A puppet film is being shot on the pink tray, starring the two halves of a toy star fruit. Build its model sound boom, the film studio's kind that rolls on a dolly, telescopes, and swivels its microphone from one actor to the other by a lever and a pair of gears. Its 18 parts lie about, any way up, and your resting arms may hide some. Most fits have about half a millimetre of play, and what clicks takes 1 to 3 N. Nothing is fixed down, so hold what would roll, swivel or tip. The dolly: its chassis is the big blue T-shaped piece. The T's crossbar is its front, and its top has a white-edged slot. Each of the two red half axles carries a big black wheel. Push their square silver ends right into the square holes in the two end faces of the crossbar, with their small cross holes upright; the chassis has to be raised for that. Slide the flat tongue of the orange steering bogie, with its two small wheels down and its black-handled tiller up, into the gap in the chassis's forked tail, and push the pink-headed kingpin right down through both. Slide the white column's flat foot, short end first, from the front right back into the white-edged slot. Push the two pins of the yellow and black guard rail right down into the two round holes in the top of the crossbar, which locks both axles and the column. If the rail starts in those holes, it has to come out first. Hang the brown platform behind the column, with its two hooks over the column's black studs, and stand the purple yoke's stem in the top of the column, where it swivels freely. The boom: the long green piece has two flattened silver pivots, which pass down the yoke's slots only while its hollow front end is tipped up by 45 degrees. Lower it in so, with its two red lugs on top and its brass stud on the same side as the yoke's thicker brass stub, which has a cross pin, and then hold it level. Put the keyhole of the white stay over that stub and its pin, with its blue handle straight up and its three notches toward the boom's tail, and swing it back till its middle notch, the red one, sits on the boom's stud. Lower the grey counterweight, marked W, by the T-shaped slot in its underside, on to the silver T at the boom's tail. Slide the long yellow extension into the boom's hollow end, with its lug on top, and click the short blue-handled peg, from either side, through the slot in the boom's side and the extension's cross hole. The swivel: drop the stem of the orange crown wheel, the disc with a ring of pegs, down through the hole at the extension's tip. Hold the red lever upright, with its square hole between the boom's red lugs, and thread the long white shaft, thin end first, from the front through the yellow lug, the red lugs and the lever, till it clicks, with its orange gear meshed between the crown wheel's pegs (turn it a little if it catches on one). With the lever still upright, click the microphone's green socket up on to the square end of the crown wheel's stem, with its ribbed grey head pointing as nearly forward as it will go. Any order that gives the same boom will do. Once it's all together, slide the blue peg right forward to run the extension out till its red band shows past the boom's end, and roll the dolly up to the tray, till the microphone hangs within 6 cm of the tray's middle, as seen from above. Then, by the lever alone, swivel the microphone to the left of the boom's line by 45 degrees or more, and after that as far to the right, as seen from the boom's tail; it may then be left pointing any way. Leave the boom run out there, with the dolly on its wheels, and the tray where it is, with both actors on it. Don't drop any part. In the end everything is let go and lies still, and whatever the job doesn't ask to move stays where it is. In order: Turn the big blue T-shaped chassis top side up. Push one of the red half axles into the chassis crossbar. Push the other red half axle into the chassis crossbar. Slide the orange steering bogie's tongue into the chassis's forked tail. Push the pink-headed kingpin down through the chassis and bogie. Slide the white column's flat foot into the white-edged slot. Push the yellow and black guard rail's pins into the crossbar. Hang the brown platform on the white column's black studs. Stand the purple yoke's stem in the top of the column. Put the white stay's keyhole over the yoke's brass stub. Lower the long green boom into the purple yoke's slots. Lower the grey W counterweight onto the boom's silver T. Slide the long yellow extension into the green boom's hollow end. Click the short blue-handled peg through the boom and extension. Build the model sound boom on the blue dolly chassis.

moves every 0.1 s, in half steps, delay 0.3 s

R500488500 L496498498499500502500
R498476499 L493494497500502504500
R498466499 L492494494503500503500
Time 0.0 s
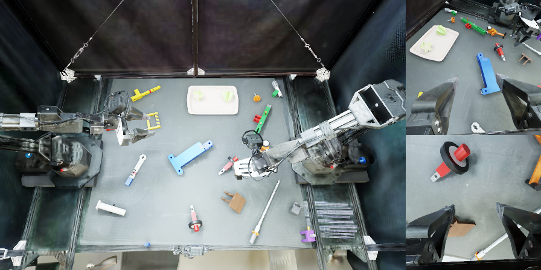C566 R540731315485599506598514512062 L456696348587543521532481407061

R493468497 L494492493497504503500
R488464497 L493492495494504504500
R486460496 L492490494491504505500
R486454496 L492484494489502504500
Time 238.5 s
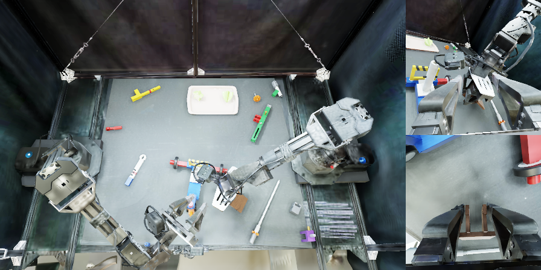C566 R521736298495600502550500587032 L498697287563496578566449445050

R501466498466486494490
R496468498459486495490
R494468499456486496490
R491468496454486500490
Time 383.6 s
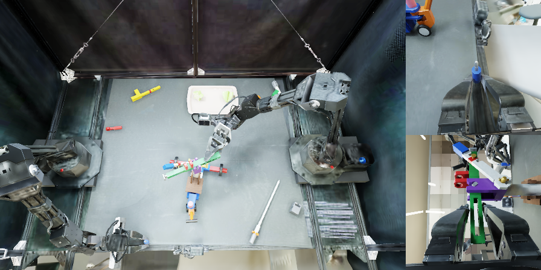C566 R500697317441500419499600501018 L453738257586551499499499400012

L498496495
L497498497
hold
hold
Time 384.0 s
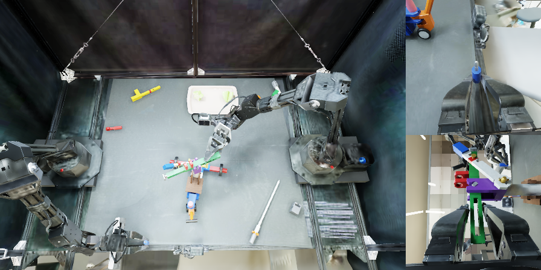C566 R500697317441500419499600501018 L453737256587550497498498400012

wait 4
R502502501501484498490
R499502506500470500490
R499502506500474500490
R498504506503472499490
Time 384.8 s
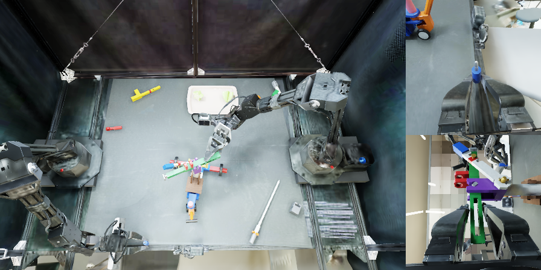C566 R500697317442500419500600500018 L453736256587550497498498400012

R498502506503468499490
R498502506502472501490
R498504506502470501490
R498504506503466499490
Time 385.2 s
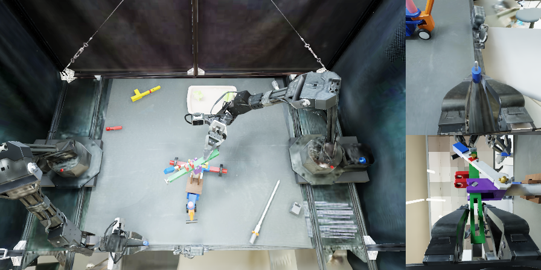C566 R500697317455500411500600500018 L453736256587550497497498400012

R498502504503470499490
R498502504503470499490
R496502505503468499490
R497502503503470499490
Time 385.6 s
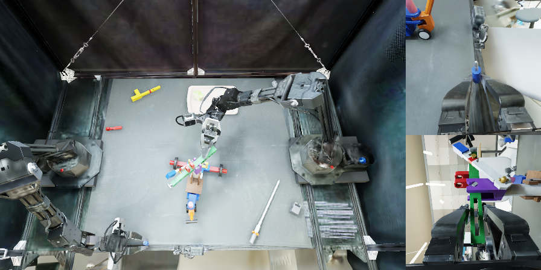C566 R499697319471499404500600499018 L453736256587550497497498400012

R498502499502468501490
R496502498504466502490
R496502498504468500490
R499502497504480500490
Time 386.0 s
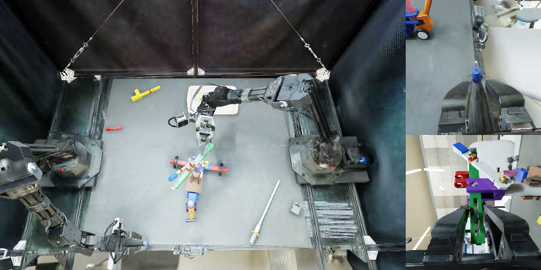C566 R498697320485499401500600498018 L453736256587550497498498400012

R501500494504490502490
R502502494504494500490
R502502496
R500502496
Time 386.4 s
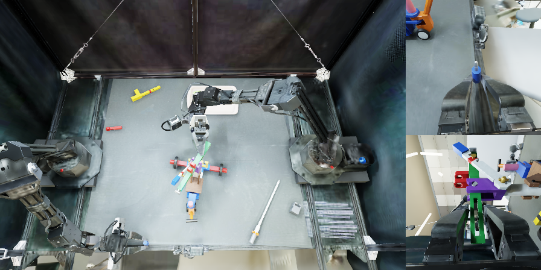C566 R498697321500498400500600498018 L453736256587550497498498400012

R500502496
R502502496
R502502494
R501502494
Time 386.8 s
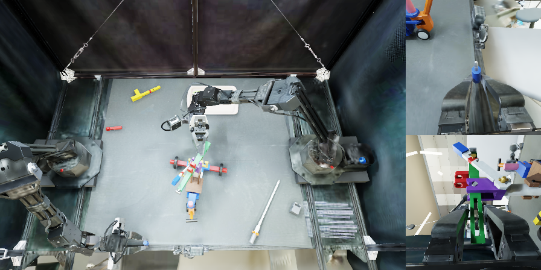C566 R498697321501498400500600498018 L453736256587550497498498400012

R502502494
R500502496
R502502494
R502502494
R502502494503496499519
R502502494503496499519
R500500496502498501515
R498486495
R498486495
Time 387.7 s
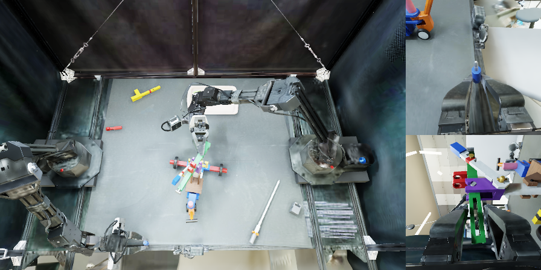C566 R498698321501499400500600499021 L453736256587550497498498400012

R498486495
R498486495
R499488513 L499494502
R498490525 L498488504499498502490
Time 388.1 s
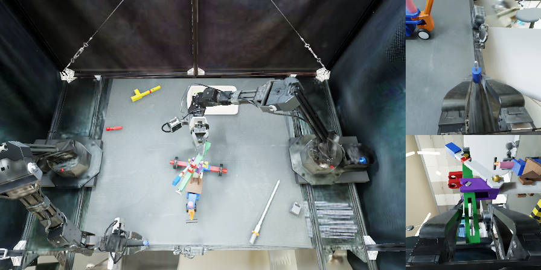C566 R498700320502500400502600500036 L453736256587550497498498400012

R498492536 L497484507
R499496543 L495484507
R499502548 L493492506497496507490
R500502546 L496496505494492513490
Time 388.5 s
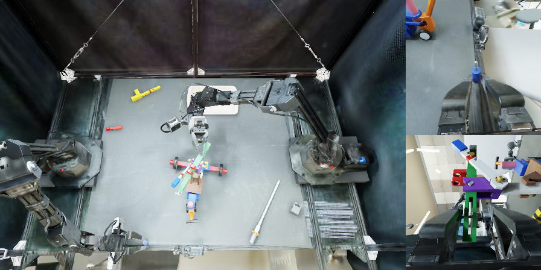C566 R498698321504500400500600500036 L453735256587550497498498400012

R501504544 L496500505490490518490
R500504541 L498500504488490517490
R508500536501502498500 L501496503488488519490
R519496532503502497500 L501496503486484522490
